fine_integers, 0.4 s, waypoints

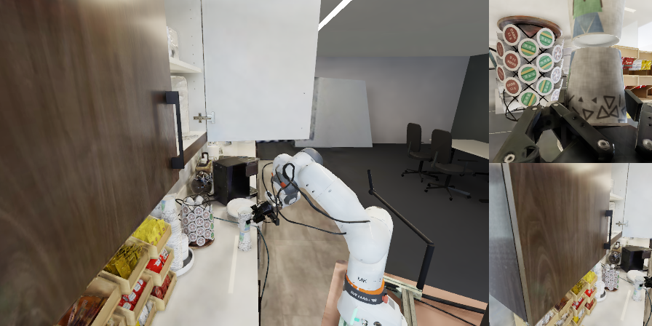R 609 -252 182, 65 68 -34, -72 69 0, 75. Camera 38 789 879, 46 -84 -29, -88 -48 0
60872,-25153,18171,-7679,17928,5362,7474

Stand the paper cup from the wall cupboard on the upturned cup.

60720,-25263,17207,-7735,17981,5392,7474
